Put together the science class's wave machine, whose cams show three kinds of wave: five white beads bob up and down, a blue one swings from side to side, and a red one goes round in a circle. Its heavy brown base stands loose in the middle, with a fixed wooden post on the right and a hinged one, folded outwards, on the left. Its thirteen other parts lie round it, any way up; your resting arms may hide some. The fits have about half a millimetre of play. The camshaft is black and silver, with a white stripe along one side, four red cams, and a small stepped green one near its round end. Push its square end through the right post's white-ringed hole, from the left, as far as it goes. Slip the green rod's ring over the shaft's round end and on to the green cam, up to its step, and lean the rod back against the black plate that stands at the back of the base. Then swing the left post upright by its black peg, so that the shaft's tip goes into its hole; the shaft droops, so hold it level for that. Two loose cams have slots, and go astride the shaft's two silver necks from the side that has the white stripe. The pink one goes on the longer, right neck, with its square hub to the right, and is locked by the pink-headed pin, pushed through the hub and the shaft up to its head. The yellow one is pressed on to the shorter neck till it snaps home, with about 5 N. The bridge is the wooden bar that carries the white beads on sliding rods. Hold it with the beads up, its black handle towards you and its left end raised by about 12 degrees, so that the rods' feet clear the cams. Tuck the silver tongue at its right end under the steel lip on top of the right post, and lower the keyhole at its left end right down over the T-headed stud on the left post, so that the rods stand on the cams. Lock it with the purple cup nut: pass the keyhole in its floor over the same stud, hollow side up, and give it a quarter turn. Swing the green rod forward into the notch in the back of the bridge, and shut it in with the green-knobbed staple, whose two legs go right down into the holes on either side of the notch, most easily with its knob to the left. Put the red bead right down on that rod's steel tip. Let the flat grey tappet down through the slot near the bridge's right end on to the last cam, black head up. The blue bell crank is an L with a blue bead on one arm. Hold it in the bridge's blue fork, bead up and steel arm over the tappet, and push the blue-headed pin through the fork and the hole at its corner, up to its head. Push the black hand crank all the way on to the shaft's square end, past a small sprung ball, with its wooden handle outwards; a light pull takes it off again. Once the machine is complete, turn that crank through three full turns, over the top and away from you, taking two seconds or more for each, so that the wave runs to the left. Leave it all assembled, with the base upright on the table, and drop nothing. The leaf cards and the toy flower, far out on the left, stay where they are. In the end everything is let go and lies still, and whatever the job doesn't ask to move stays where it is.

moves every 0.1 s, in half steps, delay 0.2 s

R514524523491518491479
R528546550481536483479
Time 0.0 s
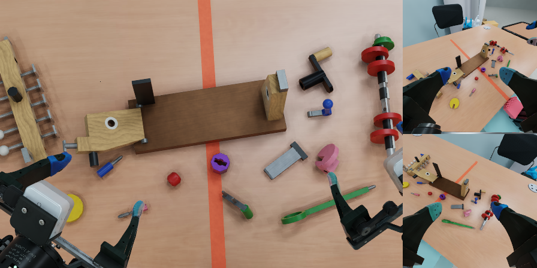C573 R548680301453545576582489556093e577641213 L474674293550534580585499447092e442638201

R531552566479542486473
R533554573477542488483
R537558575473540490480
R535558577470540494488
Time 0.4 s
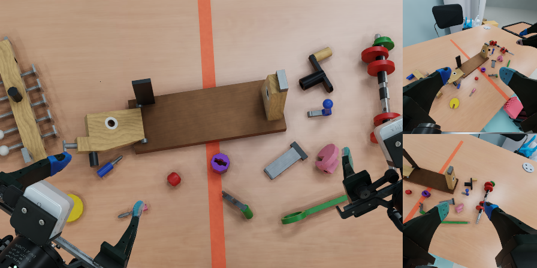C573 R555692310481564575593488534057e572649222 L474674293550534580585499447092e442638201

R538560579468540496485
R536562579466538498490
R538564581464532499487
R536564581462528501492
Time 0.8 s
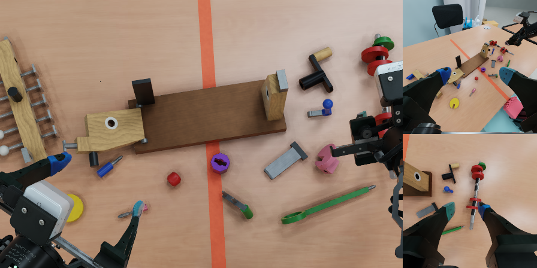C573 R562706323503581559599489511037e566657242 L474674293550534580585499447092e442638201

R522534552478518500500
R506506525494506500500
R500500504
hold
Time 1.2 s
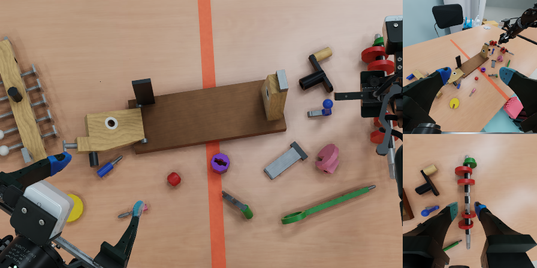C573 R566714333508590544600491500029e562657260 L474674293550534580585499447092e442638201

R500496504
R500496504
R500496504
R500496504
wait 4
R502516502
R502528504
R502532502
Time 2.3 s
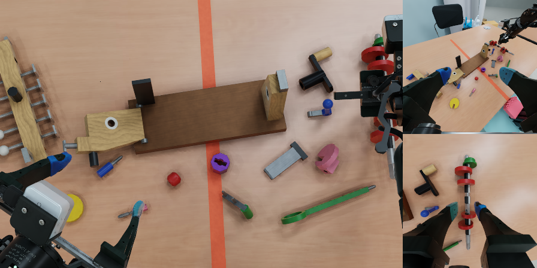C573 R567714334509589544600490500029e562657261 L474674293550534580585499447092e442638201

R502524504
R502518504
R500516504
R500516502
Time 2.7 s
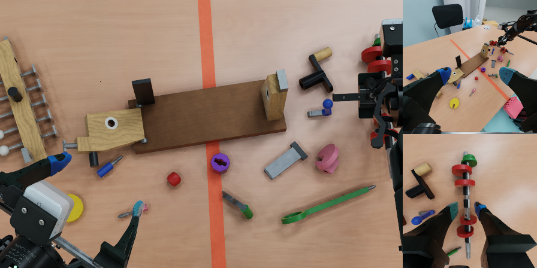C573 R567719335509589544600490499029e561656263 L474674293550534580585499447092e442638201

R500516502
R500516502
R500512502
R498506502
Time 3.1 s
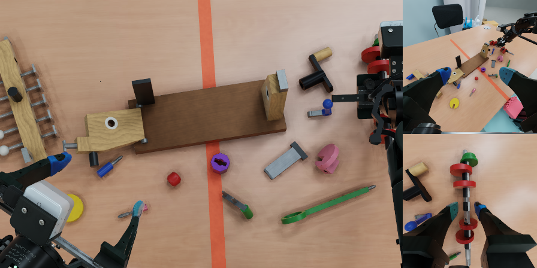C573 R568722335509590544599490499029e560656265 L474674293550534580585499447092e442638201

R500500502
hold
hold
hold
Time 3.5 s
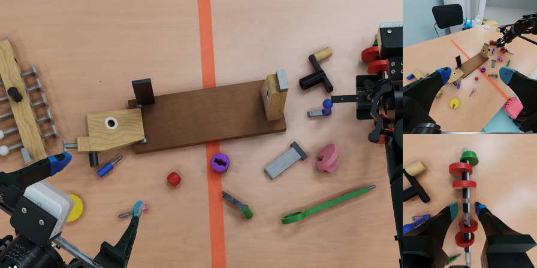C573 R568723335509590543599490499029e560655266 L474674293550534580585499447092e442638201

hold
hold
R500500500502500500470
R500500500502500500470
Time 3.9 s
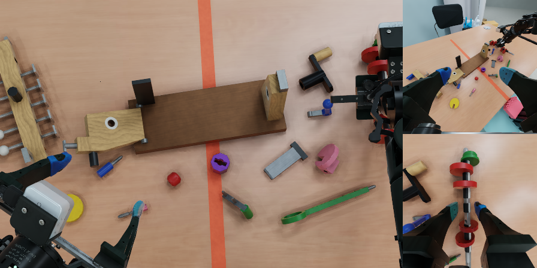C573 R567723335509590543600490500029e560655266 L474674293550534580585499447092e442638201

R500502496500500500485
R500502498500500500487
R500502498500500500487
R500502498500500500487
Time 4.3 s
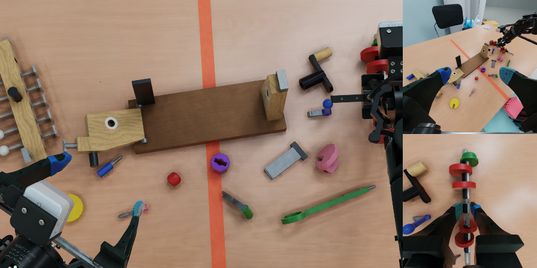C573 R567723335509589544600490500014e560656264 L474674293550534580585499447092e442638201

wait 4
R500476494
R501448492
R466426496511480491490
R438416504521464481490
R410420498522454479490
R404426491520452479490
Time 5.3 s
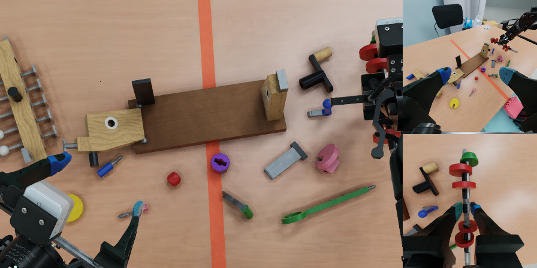C573 R562711333509587549598483512014e562657258 L474674293550534580585499447092e442638201

R404430491522452479490
R405438489521450481490
R407454485519448483490
R407466481519448483490
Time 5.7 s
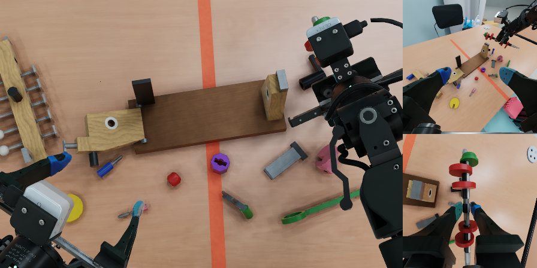C573 R544699331501578562586467540014e562659252 L474674293550534580585499447092e442638201

R407482479519448485490
R406494475517448487490
R410508471515446487490
R410516471515446489490
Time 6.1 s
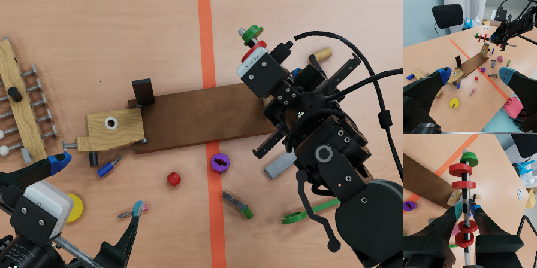C573 R526696327485570570562452562014e564659250 L474674293550534580585499447092e442638201

R414524472515446489490
R416526472515448489490
R415524478517448489490
R413524480517448489490
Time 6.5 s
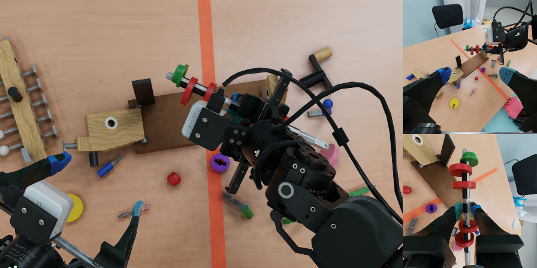C573 R508700321462565566532442575014e563658251 L474674293550534580585499447092e442638201

R411528486515446491490
R414532494515446491490
R447542538515464491490
R474552576510478495490
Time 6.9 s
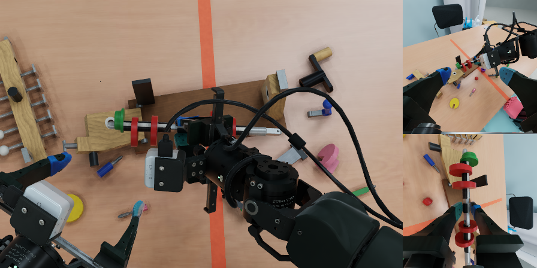C573 R491707316442562553498434575014e559658258 L474674293550534580585499447092e442638201

R509532573508496495490
R531510548504504494490
R517496521
R507494515
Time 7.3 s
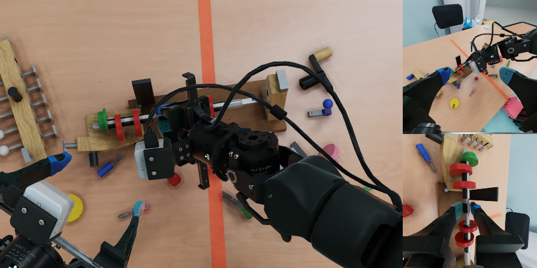C573 R489715325439562549489432572014e552656266 L474674293550534580585499447092e442638201

R501490514
R501490512
R501490512
R499492510
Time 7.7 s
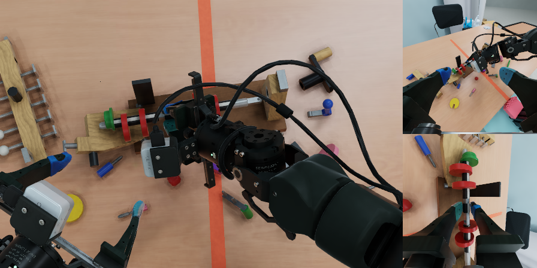C573 R490715325439562549489432572014e553656267 L474674293550534580585499447092e442638201

R500496506
R500498504
hold
hold
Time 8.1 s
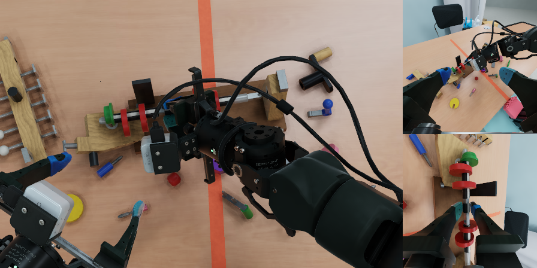C573 R490714326439562550489431572014e553656267 L474674293550534580585499447092e442638201

R500496502e504498504
R498494500496502500490e511490517
R498494498494500498490e513488521
R496494496e507492513
R498498496
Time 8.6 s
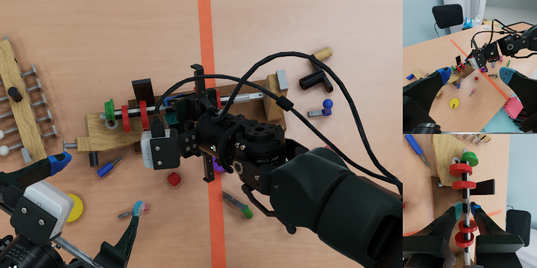C573 R490713327440563550491433573014e554655269 L474674293550534580585499447092e442638201

R498502496
R500502496
hold
R498502496
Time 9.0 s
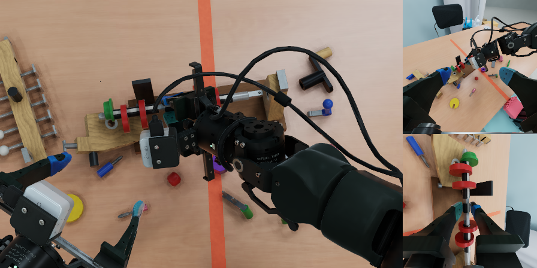C573 R490713327440563549490433573014e555654270 L474674293550534580585499447092e442638201

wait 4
R502502498
R504502498
R506504496498498500490
R508506495
R508504495
R506504494
R504502494
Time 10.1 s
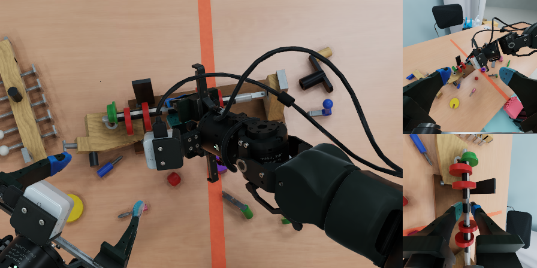C573 R491713327440564549489433574014e555654270 L474674293550534580585499447092e442638201

R504502496
R508500499498502502490
R512500501
R510502499
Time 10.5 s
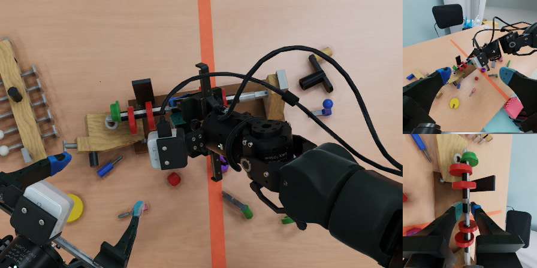C573 R492713327440563549489433574014e556654270 L474674293550534580585499447092e442638201

R512504499
R512502499
R514502499
R514502499
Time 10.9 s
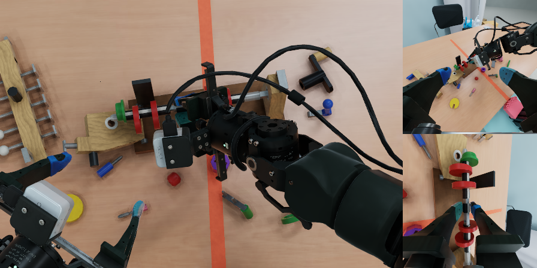C573 R495713327440564548489433574014e558654270 L474674293550534580585499447092e442638201

R512502499
R512502499
R512502499
R514502499
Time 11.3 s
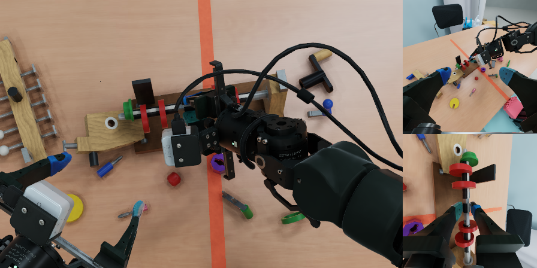C573 R497713327440564548489434574014e560653270 L474674293550534580585499447092e442638201

R518504501
R524506504
R528508504
R500500500500500500490
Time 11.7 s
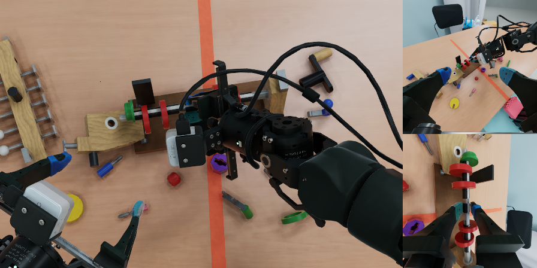C573 R497712327437562547489434574014e561653270 L474674293550534580585499447092e442638201

R500500500
hold
R506504500
R504504500
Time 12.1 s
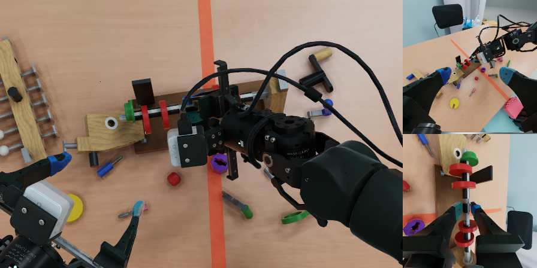C573 R497712327437562546490434574014e561653270 L474674293550534580585499447092e442638201

R510506501
R516506503502504496490
R520506505502504496490
R526510508502506494490
R524508508502504494490
R527510512503506492490
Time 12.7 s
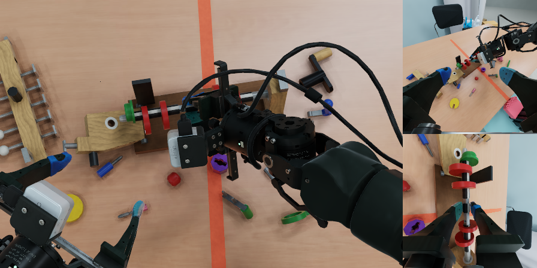C573 R497712327437562547490433574014e561653269 L474674293550534580585499447092e442638201

R531510514503506492490
R535510517503508490490
R539512517503508490490
R541512515501508490490
R541512513501508492490
R543512517501508492490
R500500500500500500490
hold
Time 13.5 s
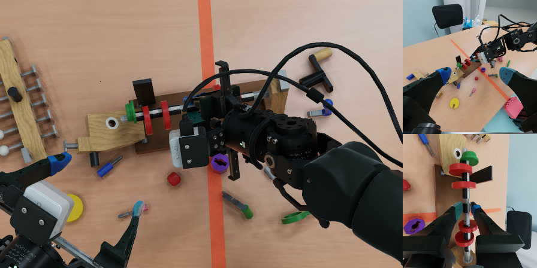C573 R498712327436561547490433574014e562653269 L474674293550534580585499447092e442638201

R504502502
R506502502
R504502502
R502504502
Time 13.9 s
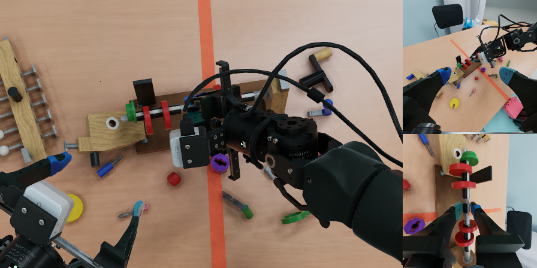C573 R498712327436561547490433574014e561653269 L474674293550534580585499447092e442638201

R500506504502504496490
R500506506502506494490
R501504508500504494490
R494502504500502498490
R494502506500502498490
